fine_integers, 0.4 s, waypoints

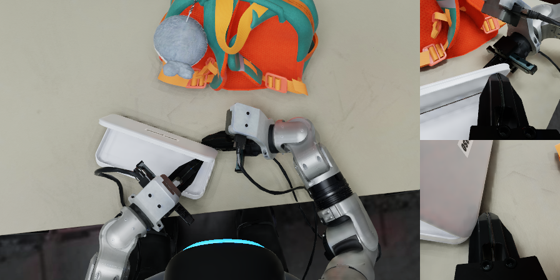R 265 15 16, 2 90 -43, 98 -10 -15, 0. L 216 31 93, 69 -69 -22, -71 -71 -2, 0. Camera 115 10 914, 17 0 -99, 1 -100 0
26470,1497,1552,-16427,-13594,-8911,0,21581,3134,9255,19770,-8337,15931,0

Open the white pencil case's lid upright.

26829,1474,1837,-16562,-13562,-9189,0,23169,2796,9590,19856,-8251,15788,0
